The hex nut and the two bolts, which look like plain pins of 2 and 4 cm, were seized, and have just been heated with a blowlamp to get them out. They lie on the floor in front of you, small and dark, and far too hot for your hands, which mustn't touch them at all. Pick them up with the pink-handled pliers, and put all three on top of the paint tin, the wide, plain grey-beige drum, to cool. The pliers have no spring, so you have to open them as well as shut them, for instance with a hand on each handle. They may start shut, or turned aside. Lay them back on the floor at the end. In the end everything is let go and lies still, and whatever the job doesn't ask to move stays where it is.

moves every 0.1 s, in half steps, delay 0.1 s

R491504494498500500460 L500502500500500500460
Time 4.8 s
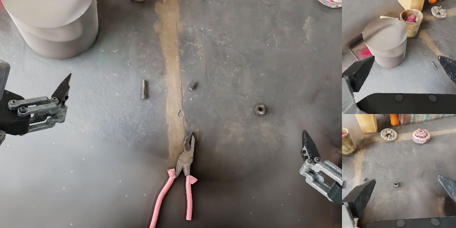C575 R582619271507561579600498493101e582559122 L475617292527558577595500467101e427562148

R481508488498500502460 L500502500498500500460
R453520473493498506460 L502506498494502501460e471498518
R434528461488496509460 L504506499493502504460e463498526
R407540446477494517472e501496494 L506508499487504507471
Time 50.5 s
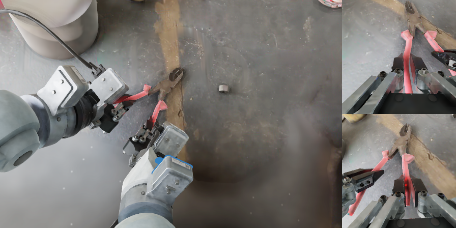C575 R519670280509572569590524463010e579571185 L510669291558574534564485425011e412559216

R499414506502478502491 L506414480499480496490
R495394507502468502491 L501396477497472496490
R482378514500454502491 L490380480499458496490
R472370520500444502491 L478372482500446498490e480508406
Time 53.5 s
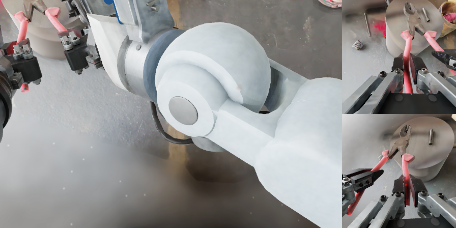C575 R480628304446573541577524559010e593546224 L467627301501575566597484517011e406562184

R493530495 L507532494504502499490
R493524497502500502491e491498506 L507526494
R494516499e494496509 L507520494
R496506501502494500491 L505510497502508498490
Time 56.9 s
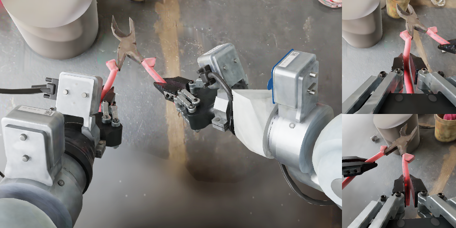C575 R516630288441570540573525563010e622533207 L498628286522572566597482486011e409563182

R618542440500516500491e544488409 L616548449498528498490
R618550440498516500491e535490413 L614556451498530498490
R612558442498518500491 L609566453498528498490
R605564445498520500491 L605570457498526500490
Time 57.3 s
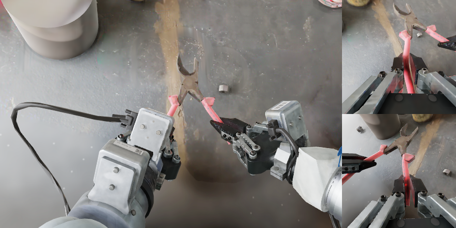C575 R544639274447570547581525553010e632530188 L525638275538572559592481465012e419568187

R584562454498518500491 L586570463498520500490
R566558464498514498491 L567566468498516500490
R542540477500508500491 L543548479498510500490
R525526484 L527534484
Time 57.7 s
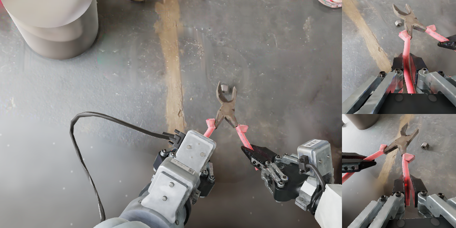C575 R560651266453571553586525543010e634530181 L541650270545572553586481453012e427572191

R511512494 L512520491
R502504498 L503512493
L499506496
L500504498
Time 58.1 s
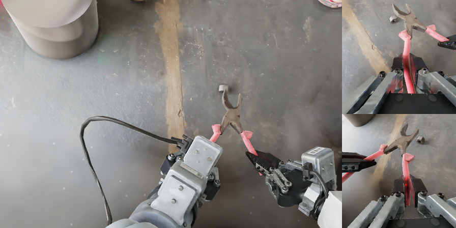C575 R562654265453570553587525543010e633531180 L543653268546572552585480452012e430572192

L500504498
L500504498
L500504498
L500504498
L500504498
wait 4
R498510500500502500491 L498514498500502500490
R496522501 L498526498
R494548501500504498491 L493552504500510500490
R495568503500506498491 L489570508500518498490
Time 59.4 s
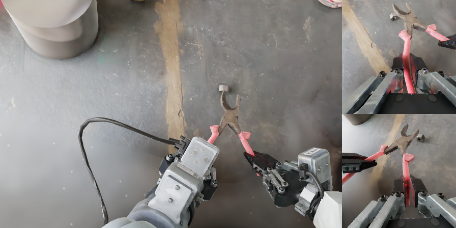C575 R562657265454571554587525542010e632533180 L543657268547572551585480451012e430572193

R495564507 L488568513498516498490
R498552511498504498491 L493554516498510500490
R504534520 L501532522
R507522525 L503520526
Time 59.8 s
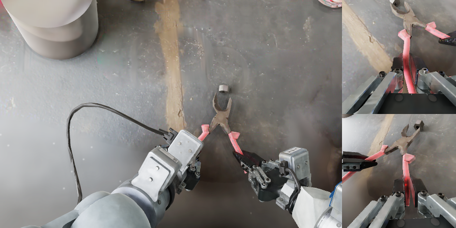C575 R561668267456572554589525539010e626540184 L542668271552572546580478444012e431572199

R510512527 L506508527
R508506527e489512504 L504502528
R504502518500506500491e493510495 L505498515502496500490
R500500508502510500491 L507496505502490500490
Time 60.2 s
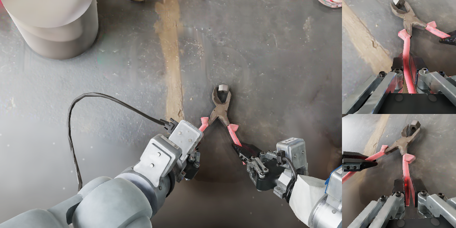C575 R561670271456572555589525539010e624543185 L542671275552572546580478444012e434572202

R495502497500516498491 L509498494500484502490
R491502496499520496491 L511498492500482502490e521506485
R491500498500516498491 L511494494500484500490e517504492
R494500499500512500491 L518494488500490500490
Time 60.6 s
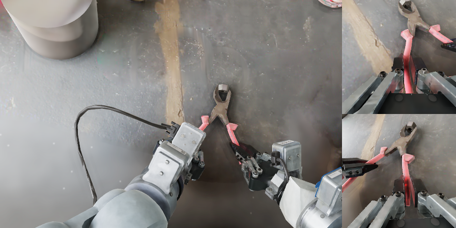C575 R560670271464572559593523529010e623545183 L542671276545572552586481453011e437574199

R492498500500506500490 L516492490
R489498498 L515492493
R488498501 L513492493
R488498501 L513492493
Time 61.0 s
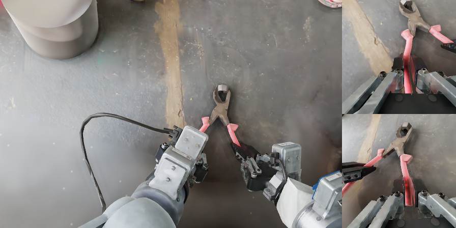C575 R561671271467572561594522525011e623545182 L542671275542573554588481456011e438574199

R490498500 L513492495
R490498500 L513492495
R488498501 L513492493
R488498501 L513492493
R490498500 L513492495
R490498500 L513492495
R488498501 L513492495
R488498501 L513492495
R490498500 L513492495
R490492500 L513486493
R488486501 L513478493
R490470500 L515464495
R491458504 L516452499
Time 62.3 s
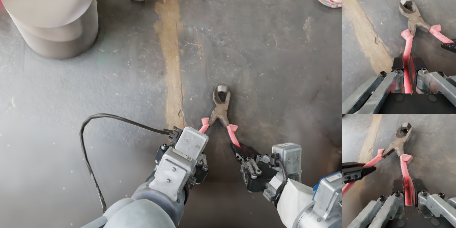C575 R561669270467573560594522525011e624544182 L542670275542573554588482456011e438574198

R489462506 L516456501
R487472505 L514464499e486496511
R488484502 L514478497e490496510
R491490504 L516482499
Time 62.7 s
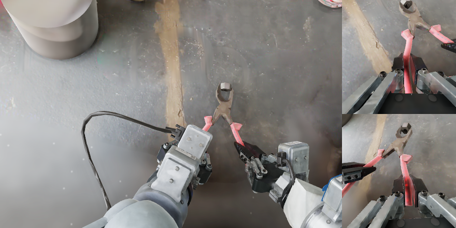C575 R561664270467573560594522525011e626541181 L542665275542573554588482456011e435573199

R491494504 L516486499
R490494502 L516486499
R490494502 L516486499
R490494502 L516486499
R490494502 L516488499
R490494502 L516488499
R490494502 L516488499
R490494502 L516488499
R490494502 L514488499
R490494502 L514488499
R490494502 L514488499
R485488505 L510480500
R481480506 L506472501501500496490
R470460511500494502490 L495452503501496496490
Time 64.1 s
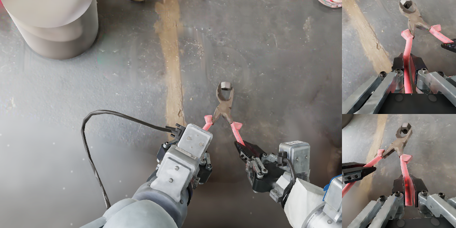C575 R560663270467573560594522525011e627540181 L542664275542573554588482456011e434573199

R462446512500492502490 L486438503499492496490
R443426522501486504490 L468418511501488496490
R430416527501482504490 L454408514501484496490
R413410535503478504490 L439402523501480496490
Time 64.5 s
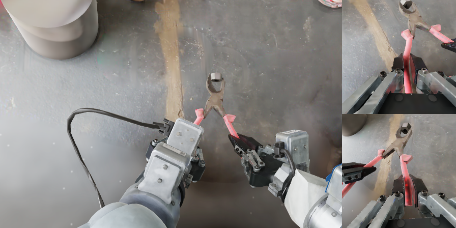C575 R553652273463573557592523531011e629537183 L534653276538574556591482463011e427571196

R405414536503478504490 L432404525501478496490
R396422540501476504490e483510536 L420412527502478498490
R390428542501476504490e475518544 L416420530502478498490
R386438542501478504490 L411430533501478496490
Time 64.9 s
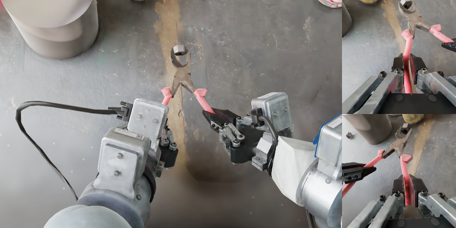C575 R536637281454573551586523546011e627536190 L517638281528574561596483477011e418568191

R382448541501478504490 L409438534501478496490
R378458540499480504490 L403448535502480498490e463478469
R377466538499482504490 L401456535502482498490e463476469
R381478535499484504490 L405466534502486498490
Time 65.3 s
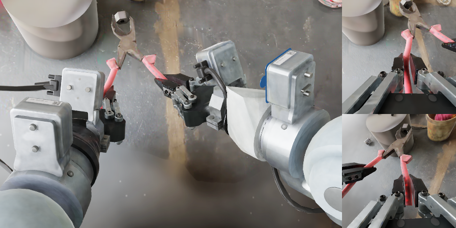C575 R514628290446572544578523557011e619540203 L495629287518574565598483492011e409563186

R386486532498486502490 L409474534502488498490
R406494522498490502490 L428484525501492496490
R422498517498492502490 L443488522502496498490
R446502507496494503490 L466490513
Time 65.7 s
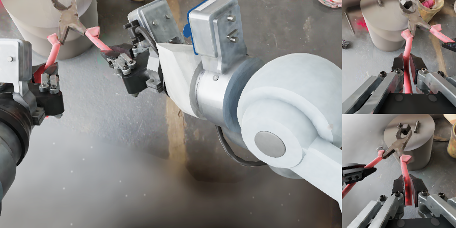C575 R495625297443572540573524564011e607543215 L477626293513574566599483500011e401557183

R462502502 L482490510502498498490e494494491
R478504494e490488521 L499492504e502500491
R489504494e497486517 L509492502
R491502494 L511490504
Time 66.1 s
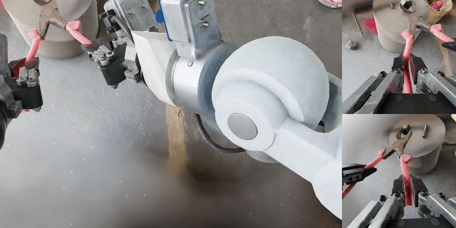C575 R489625299441572538572525565011e603543219 L472626294511574566599484502011e398556182

R491502494 L511490504
R491502494 L511490504
R491502494 L511490504
R491500494 L511488504
R491500494 L511488504
R491500494 L511488504
R491500494 L511488504
R491500494 L511488504
R491500494 L511488504
R491500494 L511488504
R491510496 L511498506
R489520496 L510506508
R489528498501500504490 L510514508504502499490
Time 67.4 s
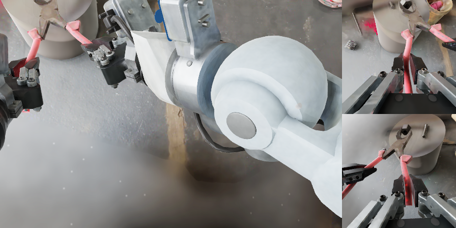C575 R489626299441572538572525565011e602543220 L471627294511574566599484502011e399556182

R491532498 L510518508
R492530493e491502506 L513516503
R491522496498500502490 L511508506
R494510499501494504490 L509498506502506498490
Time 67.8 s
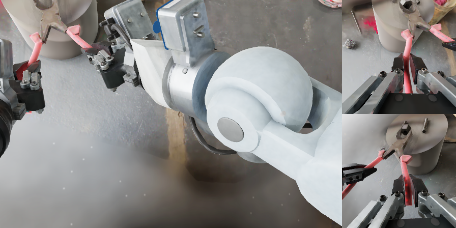C575 R489631300440570539572525565011e601544220 L471632295511574567599485501011e399556183

R498504500499490504490 L508492507502512498490
R503504504498486502490 L505490505504516497490
R506504507500484500490 L503490505503518495490
R508506507500486500491 L501492504501516496490
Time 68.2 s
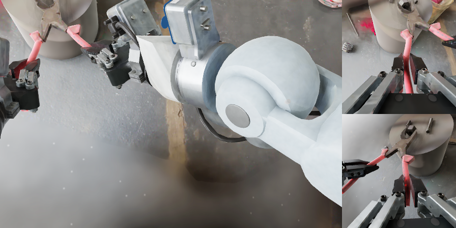C575 R489631300436569533565527571010e601542223 L471633296517573566598484493011e396554184

R506506507498488500491 L499492504502514498490
R505506505498494498491 L501490504502508498490
R503506504 L503490505
R504508499 L505492503
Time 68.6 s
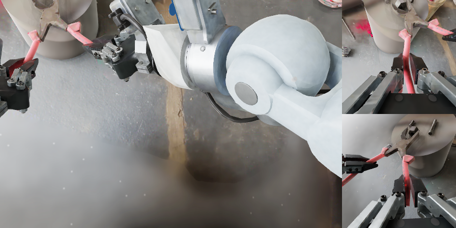C575 R489631301433569528560528575010e600539225 L470633296522573565597483486012e392550186

R504508499 L505492503
R504508499 L505492503
R504508499 L505492503
R504506501 L505492503
R504506501 L505490503
R504506499 L505490503
R504506499 L505492503
R504506499 L505492503
R504506501 L505492503
R504506501 L505492503
R506496499 L505482503
R505488497 L506474501
R512480491 L513466495
R519476484 L518464488
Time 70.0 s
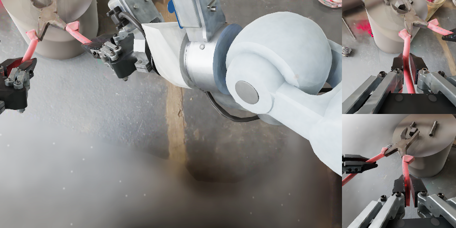C575 R489629301433569528560528575010e601539225 L470631295522573565597483486012e391549185

R536480468502504500491 L535468474502504500490
R552486456502506500491 L552472465502506500490
R573506438500514500491 L573494450502510500490
R585520427502522500491 L588506443504514499490
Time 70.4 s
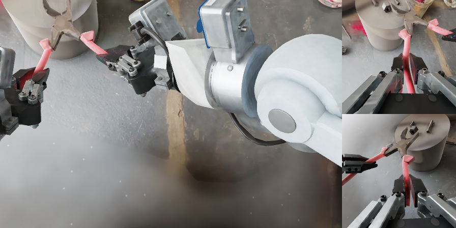C575 R496625294434568531563527573010e610537218 L477626289524572565597483482012e392550183

R583544417502532500491 L591532438502516500490
R577558418502538498491 L590548440502516500490
R566586425500540498491 L579578447502516500490e542536487
R555602433500538498491 L566596453502516500490e545534489
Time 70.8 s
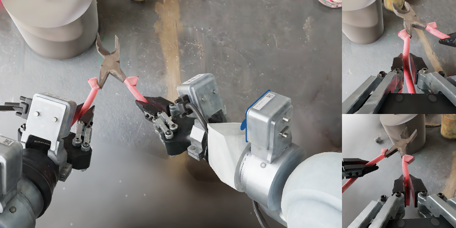C575 R511633279443567548578526557010e620540200 L494634278530571564595485472012e398555182

R543620444500530498491 L547614459500516500490
R535626454500524498491e459562443 L534622468500518500490
R526618468500518498491e454560455 L523612481500516500490
R522606477500514498491 L515602485500512502490
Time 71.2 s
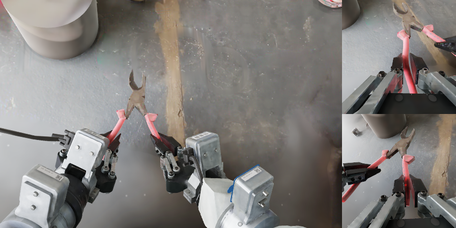C575 R519655270454566559588525540010e616551189 L503655271538570560591485460013e406561182

R516580488502508498491 L509576494500508502490
R512562489 L507558494
R509540496 L504536499e522512497
R509530496 L502526498e517510494
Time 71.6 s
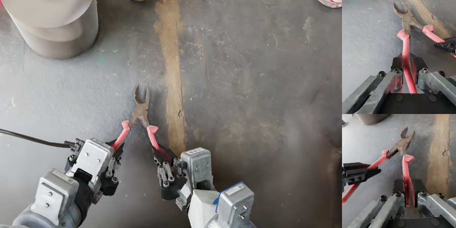C575 R520670268458566562590525535010e608558186 L505669270541570558589485456013e411565185

R505516497 L500512500
R505508497 L500504500
R506504499
R506504499
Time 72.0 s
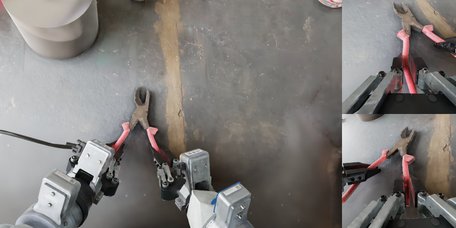C575 R520672267458566562590525535010e607559186 L505672270541570558589485456013e413566184

R506504499
R506504499
R504502499
R504502499
R504502499
R504502499
R504502499
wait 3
R502502500500502498517 L500500500502500500514
R502502500500502498517 L500500500502500500514
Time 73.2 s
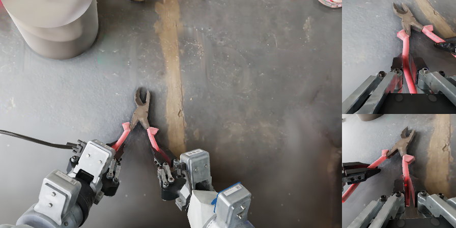C575 R521672267458566562590524535011e607559186 L505671270541570559588485456013e413566184

R497500496498500500514 L494504499498500502511
R497500496 L488506502
L489502504
L493502504
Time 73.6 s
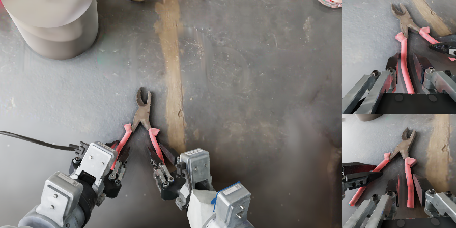C575 R521672267458567562591524535025e607559186 L506671269542570558588485455025e413566184

L493502504
L496502503
L496502503
R502492498 L496492501
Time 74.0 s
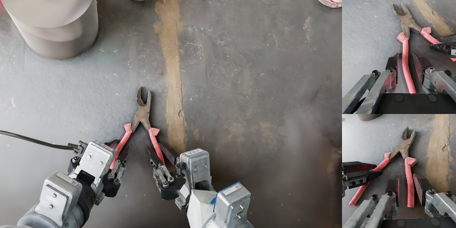C575 R521672267458567562591524535026e607558186 L505671270541570558588485455025e413566184

R504484497 L496482499
R507460494 L494460493
R509442494 L493444487
R520422490 L481424486
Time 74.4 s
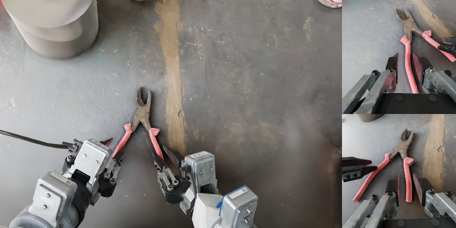C575 R523668266459568561591524534026e611555184 L503667269540571558589486456025e409563183

R528410486 L472412483
R541408483503500504540 L459410482501502496540
R547412480503500504540e560440455 L453414481501502496540
R549428479502500502540e552444454 L452430484500500498540e442442477
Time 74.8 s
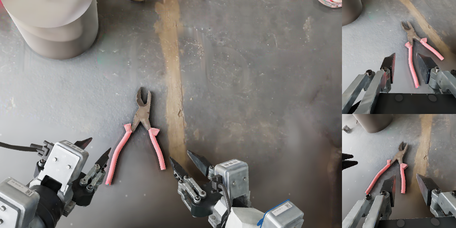C575 R532652262459567561591524534046e623545179 L494651267541570559588486456045e397554180

R543440483502500502540 L458440484500500498540e453448479
R528460488500498502533 L470460486500502498534
R519474494500498502520 L481476490500502498521
R506484501502500502507 L496488493500500498508
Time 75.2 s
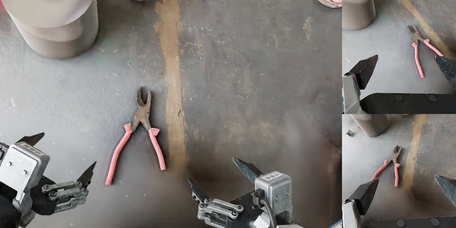C575 R541643258459567561591524534096e631536173 L485641265541570558588486455095e388545178

R501492504 L503494495
R495494505 L505496497
R496496503 L505498497
R495496503 L505498497
R496496503 L504498497
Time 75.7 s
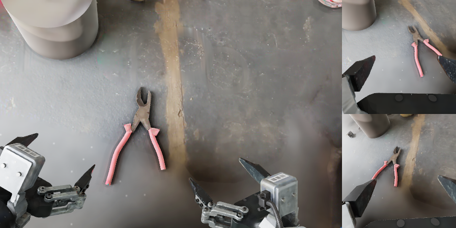C575 R542642258459567562591524534100e632535172 L485641264541570558588485455100e387543177

R496496503
hold
hold
hold
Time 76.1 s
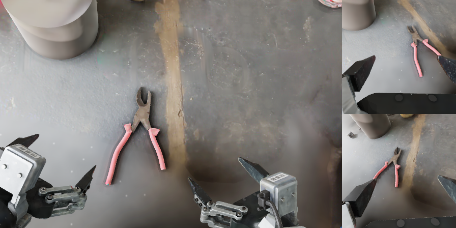C575 R541641258459567562591524534100e632535172 L485640264541570558588485455100e387543177

hold
hold
hold
hold
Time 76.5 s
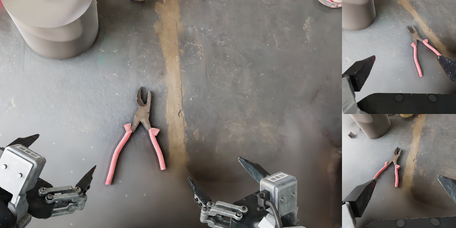C575 R541641258459567562591524534100e632535172 L485640264541570558588485455100e387543177

hold
hold
hold
hold
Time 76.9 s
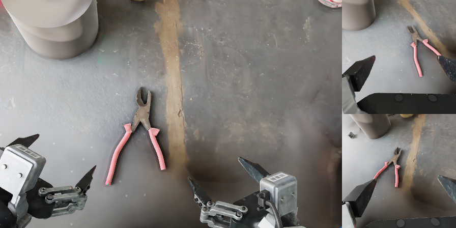C575 R541641258459567562591524534100e632535172 L485640264541570558588485455100e387543177

hold
hold
hold
hold
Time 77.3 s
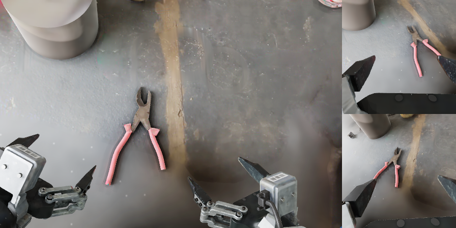C575 R541641258459567562591524534100e632535172 L485640264541570558588485455100e387543177

done
